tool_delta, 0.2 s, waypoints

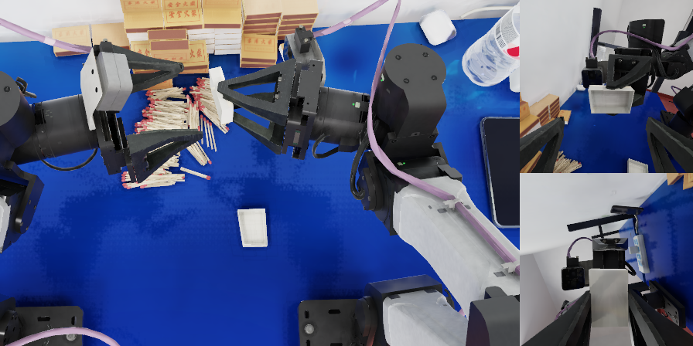R 33 639 238, -98 8 17, 4 98 -20, 31. L -19 645 235, 97 2 26, 26 -20 -95, 79. Camera 852, 10 97 24, 99 -10 0

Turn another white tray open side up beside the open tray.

R501497499501501497494 L507503499499501502501
